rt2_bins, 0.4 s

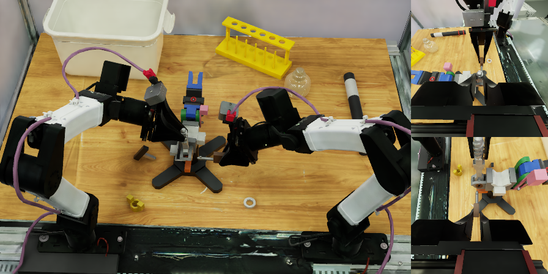R 182 -21 114, 7 88 -48, 100 -9 -1, 12. L 198 82 187, -8 -98 -21, -100 8 0, 16. Camera -668 0 1199, 64 2 -77, 3 -100 0

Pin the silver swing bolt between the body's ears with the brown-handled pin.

0 128 130 129 129 125 129 255 128 127 121 132 127 127 255
